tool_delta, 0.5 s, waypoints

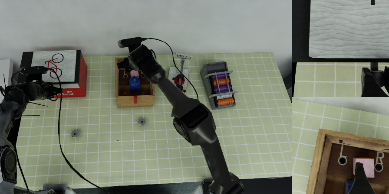R -17 780 505, -10 89 44, 97 0 23, 39. L -352 796 384, -3 89 46, 100 0 7, 20. Camera 909, 4 91 42, 100 -4 0

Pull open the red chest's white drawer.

R507500482500501500501 L475500497501498500492
